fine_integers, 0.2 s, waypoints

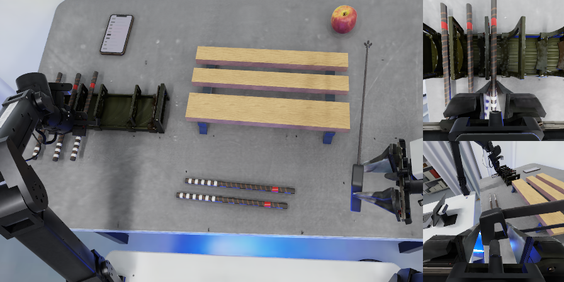R 213 -218 165, 6 89 -46, 95 -19 -24, 56. L 385 443 45, 30 -1 -96, -4 -100 0, 12. Camera -16 0 863, 41 10 -91, 5 -99 -9
21273,-21778,16494,-17627,-12468,-8269,5640,38496,44340,4493,31024,-657,4691,1211

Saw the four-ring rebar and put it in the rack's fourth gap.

21283,-21783,16495,-17629,-12455,-8271,1553,38466,44249,3027,31005,-709,4661,0
